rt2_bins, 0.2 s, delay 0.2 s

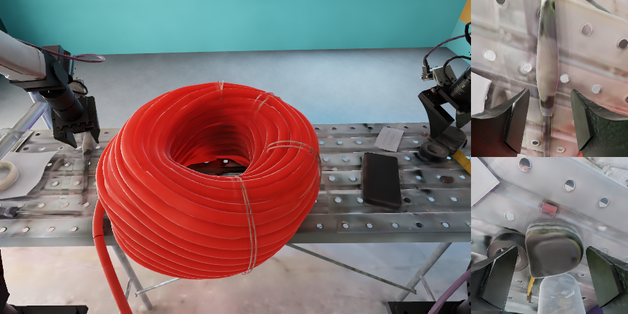R 490 -554 48, 27 10 -96, 40 -91 2, 87. L 482 404 37, 44 15 -89, 30 -95 -1, 52. Camera -146 -11 528, 74 2 -67, 0 -100 -2

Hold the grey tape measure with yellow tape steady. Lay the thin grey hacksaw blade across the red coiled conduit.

0 129 128 122 127 129 128 0 131 129 124 128 128 128 102
